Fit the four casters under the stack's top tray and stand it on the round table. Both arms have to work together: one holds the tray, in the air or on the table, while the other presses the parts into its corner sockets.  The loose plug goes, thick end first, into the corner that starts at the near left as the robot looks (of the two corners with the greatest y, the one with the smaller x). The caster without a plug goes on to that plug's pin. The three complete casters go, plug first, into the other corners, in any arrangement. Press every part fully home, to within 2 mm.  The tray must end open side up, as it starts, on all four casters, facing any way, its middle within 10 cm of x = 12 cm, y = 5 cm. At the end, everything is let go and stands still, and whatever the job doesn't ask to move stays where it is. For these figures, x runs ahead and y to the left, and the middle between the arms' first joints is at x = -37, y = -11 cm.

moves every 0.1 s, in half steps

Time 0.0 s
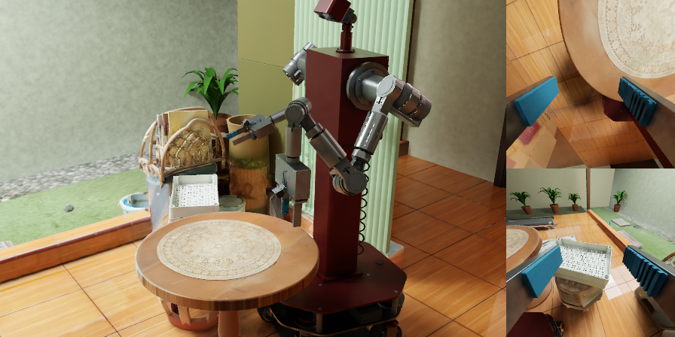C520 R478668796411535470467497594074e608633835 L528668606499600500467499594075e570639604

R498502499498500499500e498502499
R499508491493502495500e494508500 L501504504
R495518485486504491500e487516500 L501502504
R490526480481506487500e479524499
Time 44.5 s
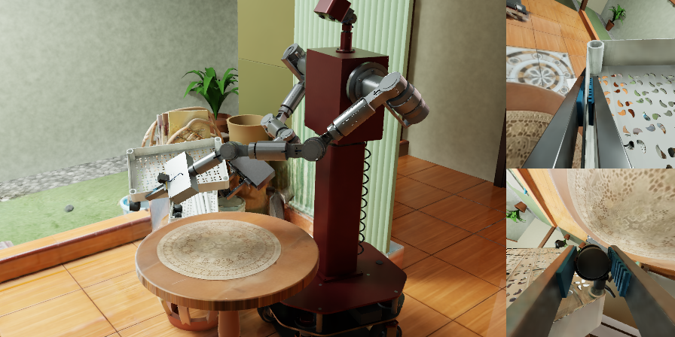C520 R475677675429552453570547446036e518643773 L417672655416553511480451585004e546628640

R500502500e490492498
hold
hold
hold
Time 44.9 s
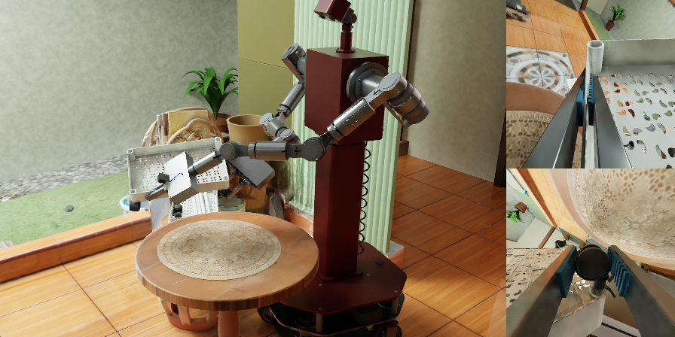C520 R475677675429552453570547446036e517643773 L417672655416553511480451585004e546628640

hold
R500500500494498504490
R500498500488494509490
R498498499494496506490
hold
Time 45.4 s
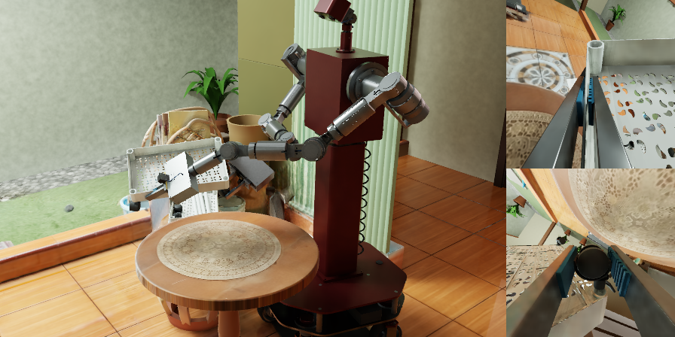C520 R475677675427547450569547445036e516644776 L417672655416553511480451585004e546628640

hold
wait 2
R501496498
R499492496501500498490
R500490494
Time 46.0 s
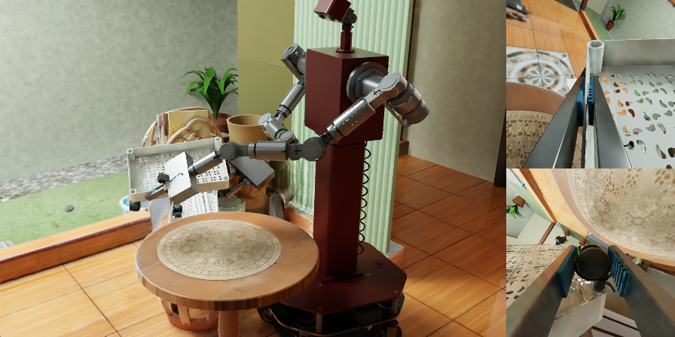C520 R475676674428548449569547445036e516643775 L417672655416553511480451585004e546628640

R500490494501502498490
R499486491
R500480487e487478483
R500482487e484478486
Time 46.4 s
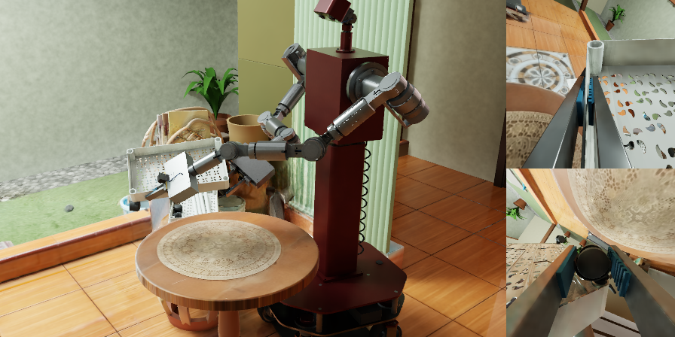C520 R475673673428549451569546445036e515641772 L417671655416553511480451585004e546628640

R499486491
R500486494
R501486492
R500492494
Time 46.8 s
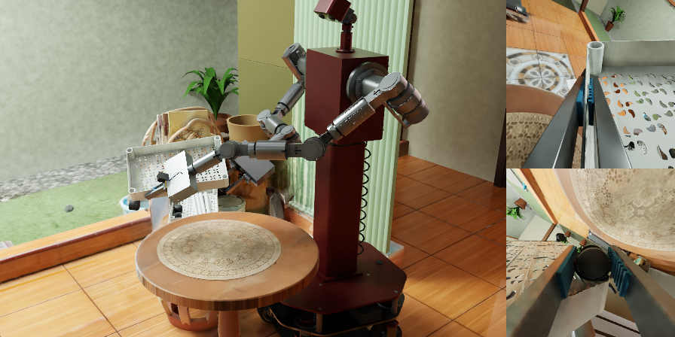C520 R475671671428549451569547444036e514639770 L417671654416553511480451585004e545627640

hold
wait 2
R500502500
R499504502
R499504504
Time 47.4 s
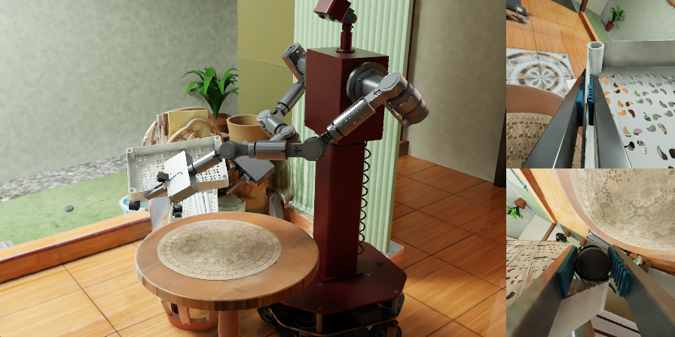C520 R475671671428549451569547445036e514639771 L417671654416553511480451585004e545627640

R501506504
R501508504
R501508504e489492502
R499506504e487490502
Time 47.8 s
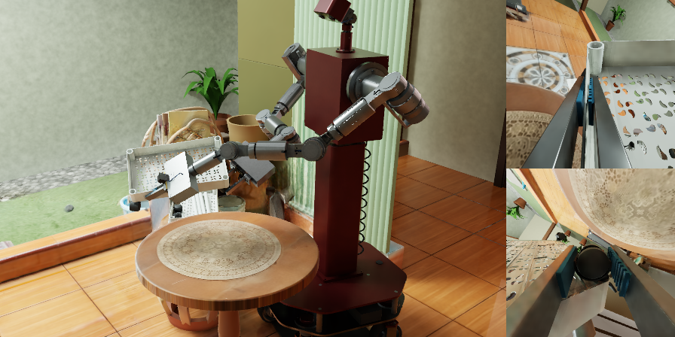C520 R475671672428548450569546444036e513639771 L417672655416553511479451585004e546628640

R499504504500500500514
R499502502500500500507
hold
R500502500500500500495
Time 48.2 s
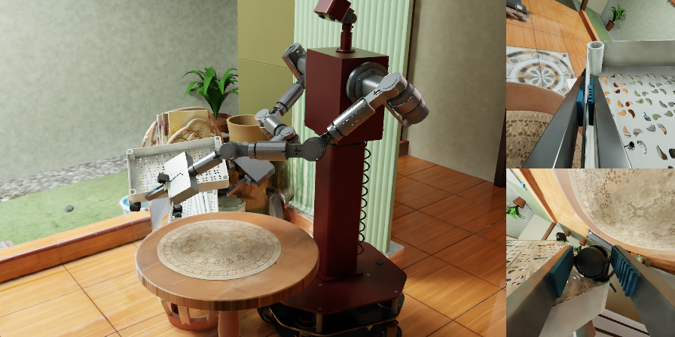C520 R475672672428548450569546444043e513638771 L417672655416553511479451585004e546628640

hold
hold
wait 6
R500520513e502512511
R500556536e510536538
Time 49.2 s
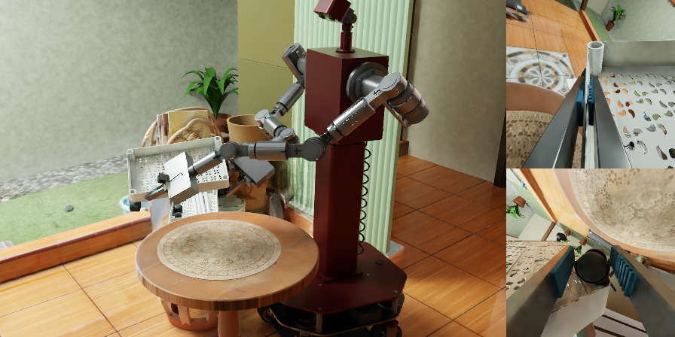C520 R475675674428547450569546444042e513640773 L417672655416553511479451585004e546628640

R502562541e512540543
R503532522e508518520
R501508504
hold
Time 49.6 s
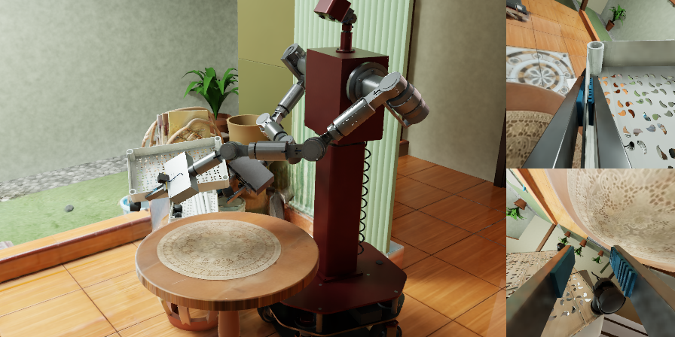C520 R475682678428548450569546444042e514644778 L417672655416553511479451585004e546628640

hold
hold
hold
hold
R486508510499506496500e497498501
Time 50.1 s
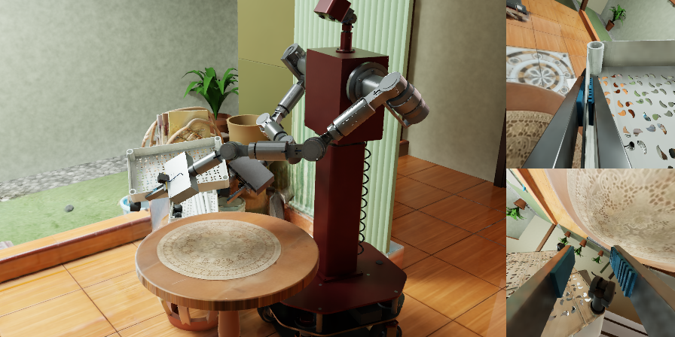C520 R474682678428548451569546444042e514644779 L417672655416553511479451585004e546628640

R446528542499522485500e489498507
R402554583495544473500e479496518
R367574626490564464500e470494525
R362582658483578458500e465492532
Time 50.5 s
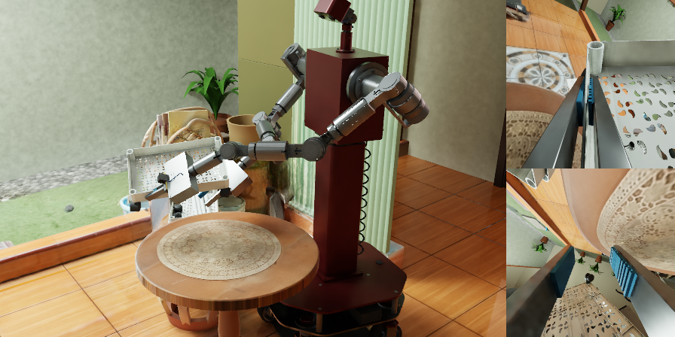C520 R452695699426563474551526418042e509643782 L417672655416553511479451585004e546628640

R370582683478590456500e463490538
R394578687473596456500e463488538
R421570682472596460500e465486538
R450560661471590464500e469488538
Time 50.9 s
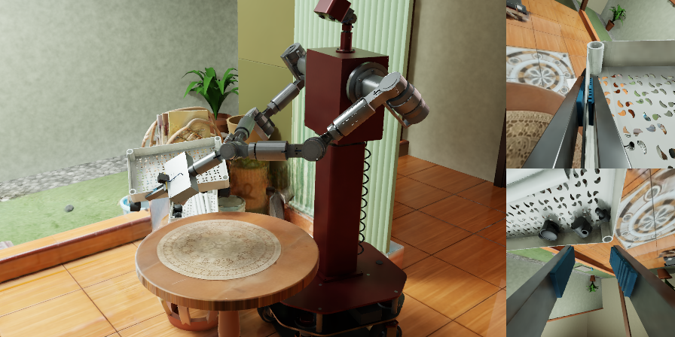C520 R432711739444583507487499401042e502641790 L417672655416553511479451585004e546628640

R470544630474578471500e475490534
R486530593480560478500e480490525
R497518550488534487500e488494515
R500506519495512496500e497500508
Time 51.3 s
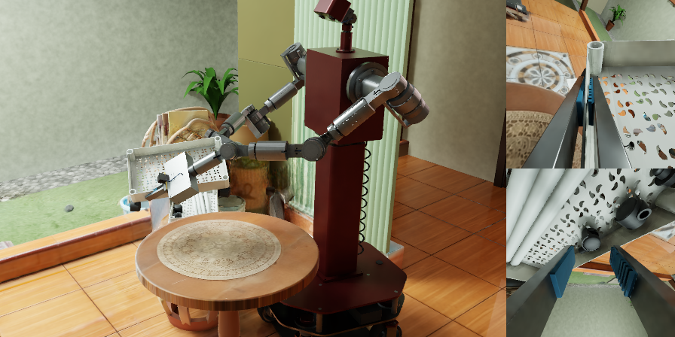C520 R429717757461591514450492413042e498639795 L417672655416553511479451585004e546628640

hold
hold
hold
hold
R498504499
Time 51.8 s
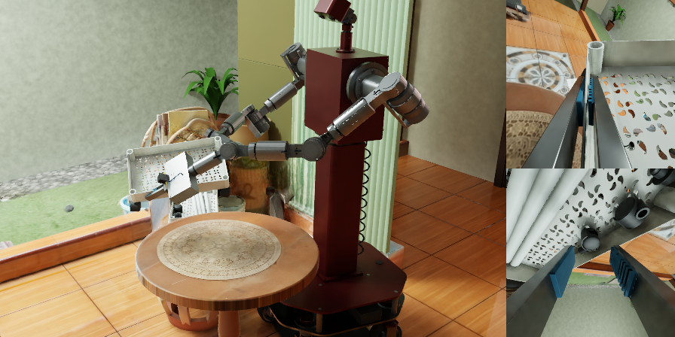C520 R429717757461591514450491414042e498639795 L417672655416553511479451585004e546628640

R498506499
R499506502
R499506502
R497506501
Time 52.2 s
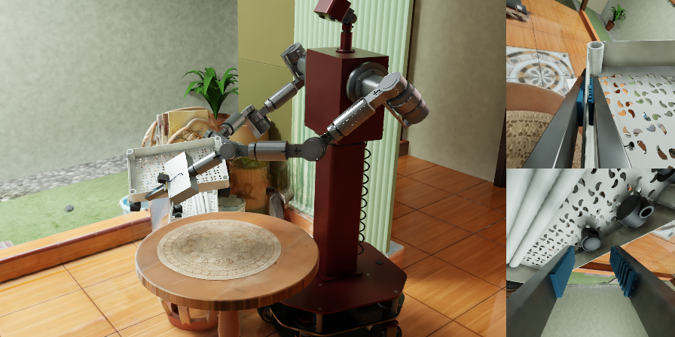C520 R428718757461591514450491414042e498639795 L417672655416553511480451585004e546628640

R499508502
R500508500
R498508499502502501500
R498506499
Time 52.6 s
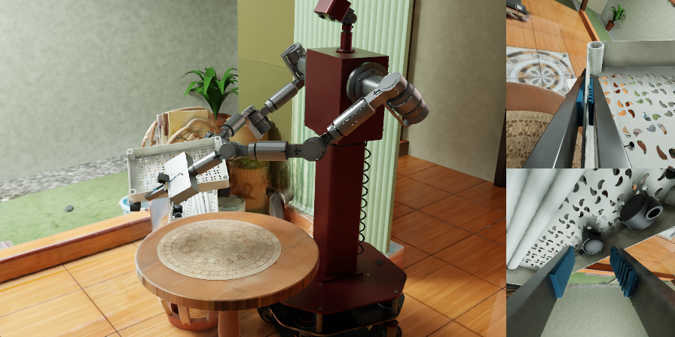C520 R428720758461591515449492414042e499639793 L417672655416553511480451585004e546628640

R500504500
R500504500
hold
hold
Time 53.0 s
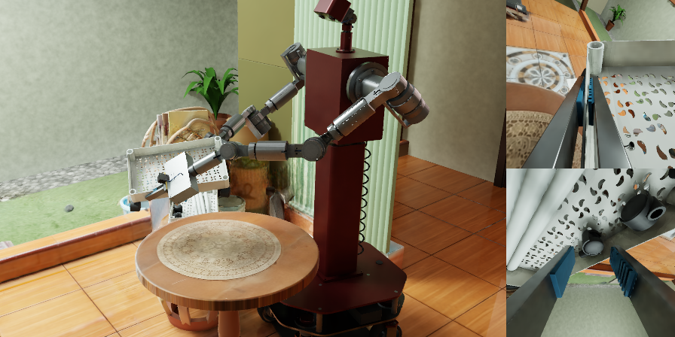C520 R428721758461591515449492414042e499639793 L417672655416553511480451585004e546628640

hold
hold
R500510500
R498520499
R496524499499500497500
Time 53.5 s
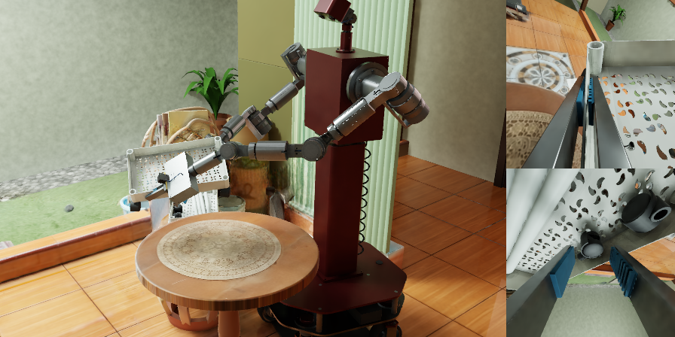C520 R428724758461591515449492414042e500639791 L417672655416553511480451585004e546628640

R498524499
R496524499
R496528501
R497518501
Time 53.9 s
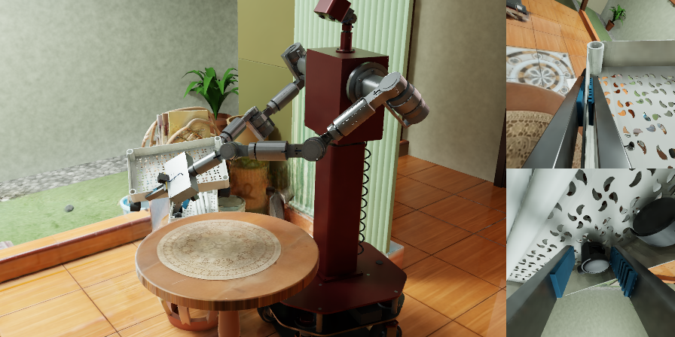C520 R427729758462591515449493414042e502639786 L417672655416553511480451585004e546628640

R501510498
R498512499
R498508499500498500460
R499500497499498502460e498502506
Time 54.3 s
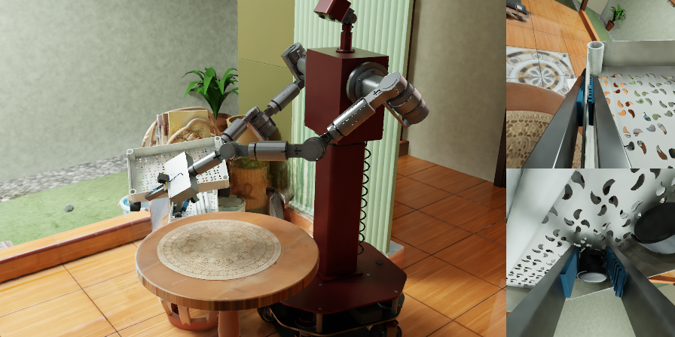C520 R427731757461591514450492414031e503639783 L417672655416553511480451585004e546628640

R500500500500500500470
R499500502500500500470
R500500500500500500470
R502488501
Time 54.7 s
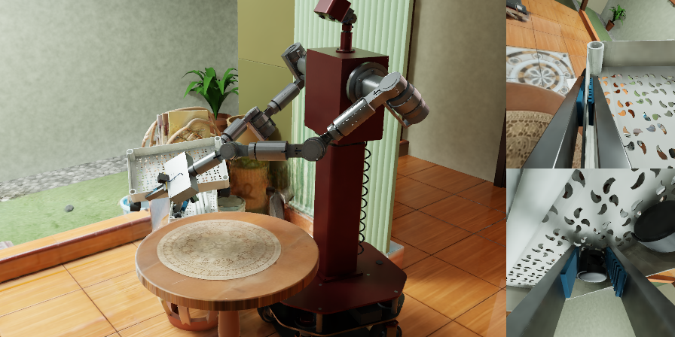C520 R427731757461591514450492414031e503639785 L417672655416553511480451585004e546628640

R503474497
R504474501
R502482505
R499480502
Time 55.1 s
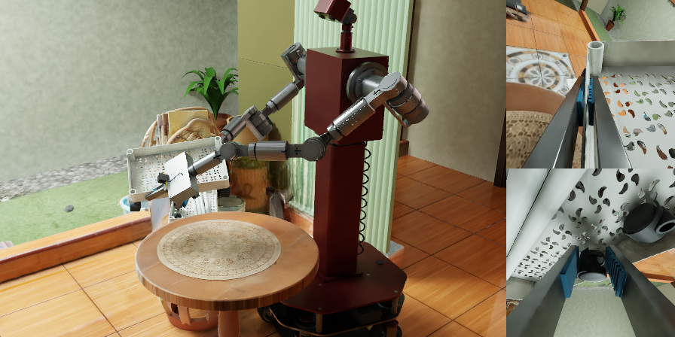C520 R428726756462591514450492414031e500639790 L417672655416553511480451585004e546628640

R499474502
R499474502
R497474501
R499472502
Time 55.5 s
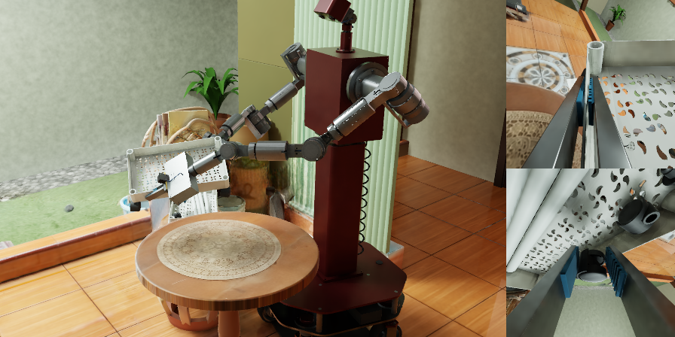C520 R428720756462591514450492414031e499639793 L417672655416553511480451585004e546628640

R499474502
R499486502
hold
hold
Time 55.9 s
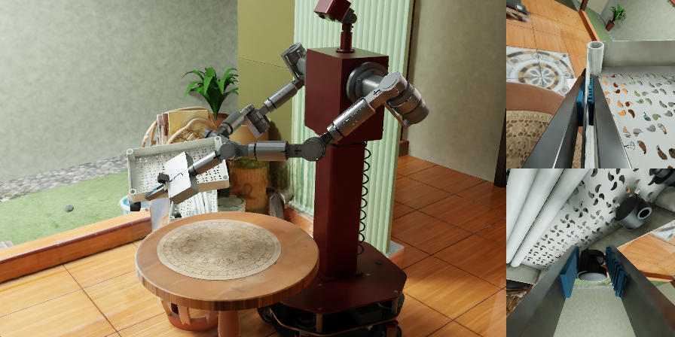C520 R428718757462591514450492414031e498639795 L417672655416553511480451585004e546628640

hold
R503506503504486501490
R508510507508472501490
R512512509508468501490
R511514510508468501490
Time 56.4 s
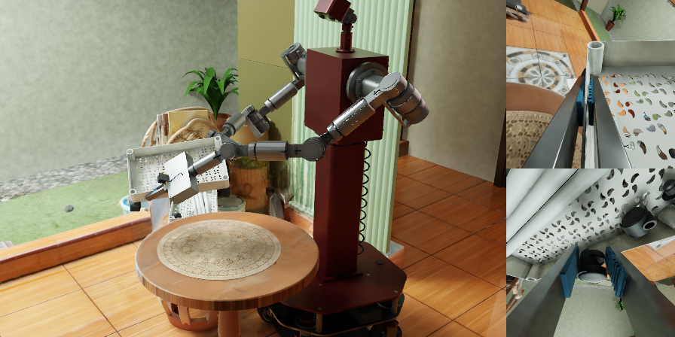C520 R429719758458590511468497405031e498641800 L417672655416553511480451585004e546628640

R510514508508468501490
R510512508508468501490
R511512510508468501490
R509514510508468501490
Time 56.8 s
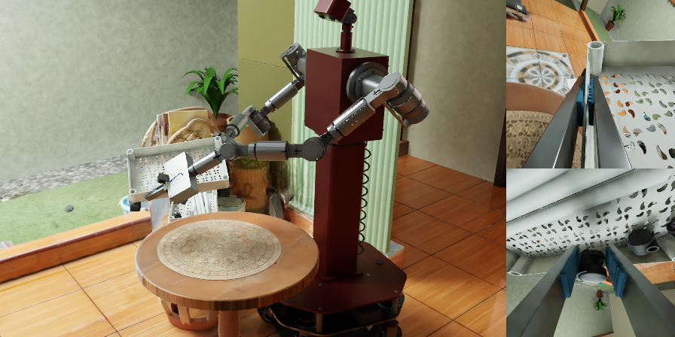C520 R431721759456589506493503400031e499643807 L417672655416553511480451585004e546628640

R507516509508472501490
R508520507506476502490
R505524504502488501490
R503526503
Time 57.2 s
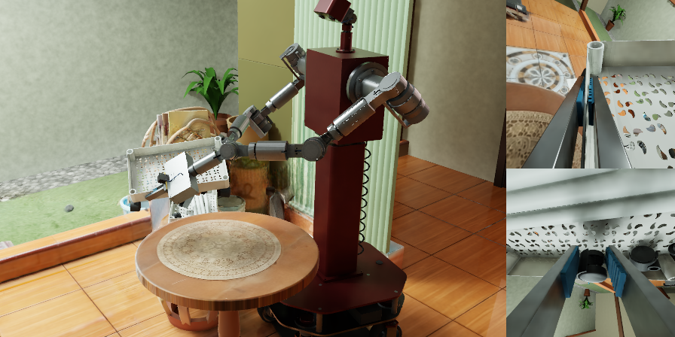C520 R432726761454589503506506400031e500644811 L417672655416553511480451585004e546628640

R502522501
R500516500
R500510500
R500508500
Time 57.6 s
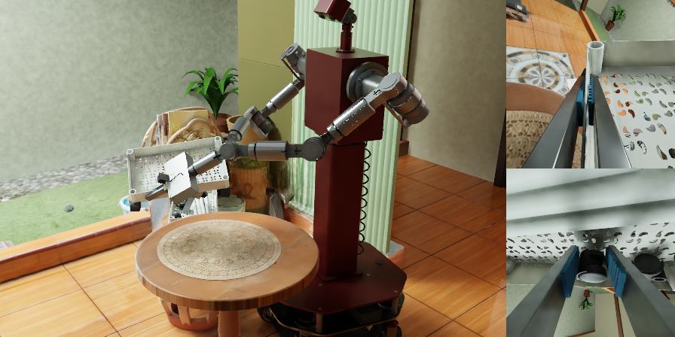C520 R432729761454589503506506400031e501645810 L417672655416553511480451585004e546628640

R500508500
R500504500500498500514
R500500500500498500512
R500500500500500500506
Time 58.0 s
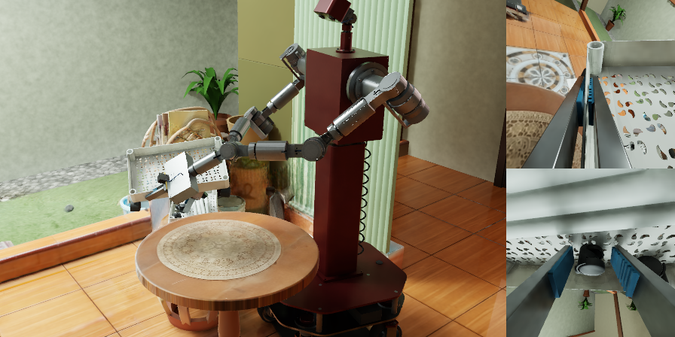C520 R432730761454589502507506400044e501645810 L417672655416553511480451585004e546628640

hold
hold
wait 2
R500488500500502500500
R500476500500504500500
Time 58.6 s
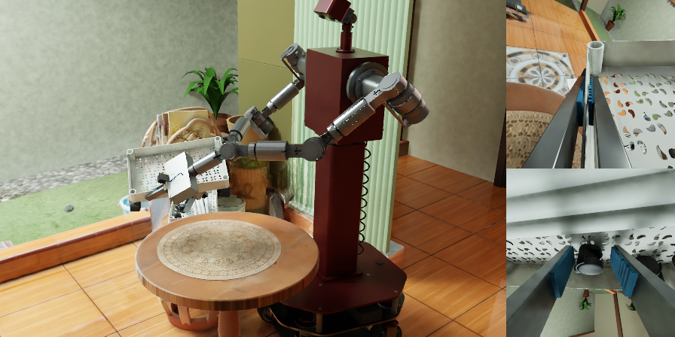C520 R433729760455589503506506400043e501645810 L417672655416553511480451585004e546628640

R498472499500506500500
R498484499
R499490497496512499500
R499486497494522498500
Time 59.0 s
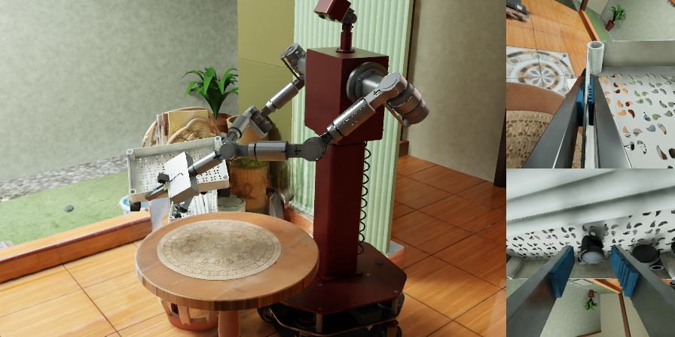C520 R432725760455589505498505400043e500644809 L417672655416553511480451585004e546628640

R499486497495526496500
R499488497495530496500
R499488496492532497500
R498488495492534497500
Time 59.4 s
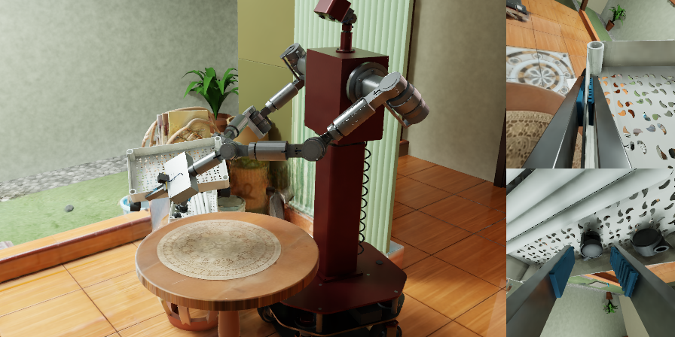C520 R432722760459591511475500403043e499643803 L417672655416553511480451585004e546628640

R497488497493532495500
R499486496493532495500
R499486496493534495500
R498488495492532497500
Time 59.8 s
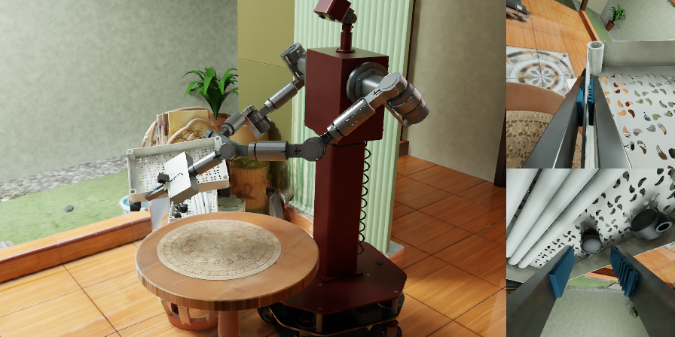C520 R432720760466593515451496413043e498640797 L417672655416553511480451585004e546628640

R499494496496518499500
hold
hold
hold
